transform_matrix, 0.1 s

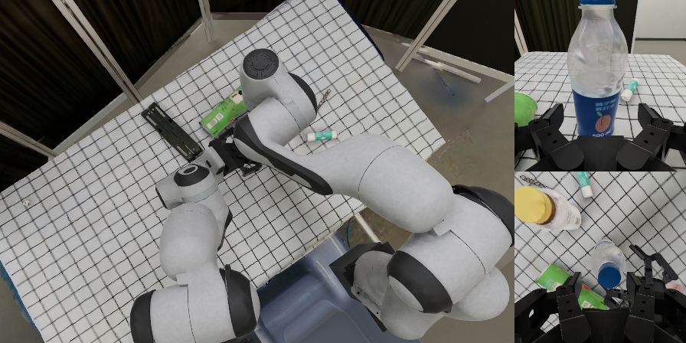R 533 -192 246, -1 -2 -100, -73 68 0, 52. L 522 -165 112, 4 -95 -32, -100 -4 1, 85. Camera 246 14 1299, 17 -11 -98, -56 -83 0
right matrix: -0.679 -0.734 -0.015 0.533 -0.734 0.679 -0.020 -0.192 0.025 -0.002 -1.000 0.246; gripper: 0.052
left matrix: 0.028 -0.999 0.036 0.522 -0.323 -0.043 -0.945 -0.165 0.946 0.015 -0.324 0.112; gripper: 0.085

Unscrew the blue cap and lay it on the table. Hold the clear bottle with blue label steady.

right matrix: -0.676 -0.737 -0.003 0.528 -0.737 0.676 -0.002 -0.192 0.004 0.001 -1.000 0.236
left matrix: 0.020 -0.999 0.044 0.528 -0.341 -0.048 -0.939 -0.189 0.940 0.004 -0.342 0.096
